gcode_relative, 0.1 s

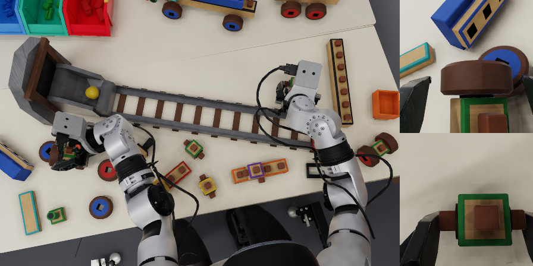R 395 -215 39, 62 -27 -73, -39 -92 1, 58. L 328 353 51, -8 90 -42, 92 -10 -38, 68. Camera 138 62 822, 23 -4 -97, -17 -98 0

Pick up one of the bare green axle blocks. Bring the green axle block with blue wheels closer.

T1 G91 G1 X0.0 Y0.0 Z0.0 A0.0 B0.0 C0.0 S16.6
T2 G91 G1 X-0.4 Y0.2 Z-0.2 A0.0 B0.0 C0.0 S67.5
